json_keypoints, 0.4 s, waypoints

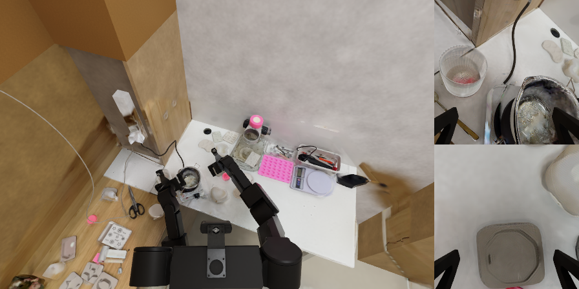R 586 -23 38, 36 24 -90, 56 -83 0, 98. L 451 221 148, 79 0 -61, 28 -88 37, 99. Camera -99 7 1268, 57 -2 -82, -2 -100 1
{"right": {"points": [542.7, -51.6, 146.1, 553.0, 26.4, 37.9, 619.0, -71.8, 38.1]}, "left": {"points": [356.5, 222.0, 221.9, 468.0, 168.8, 170.2, 434.4, 274.0, 126.2]}}

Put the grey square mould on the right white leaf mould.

{"right": {"points": [543.2, -58.2, 116.5, 552.5, 19.5, 7.6, 619.0, -80.1, 8.0]}, "left": {"points": [355.5, 221.0, 219.9, 467.0, 167.8, 168.3, 433.4, 273.0, 124.2]}}
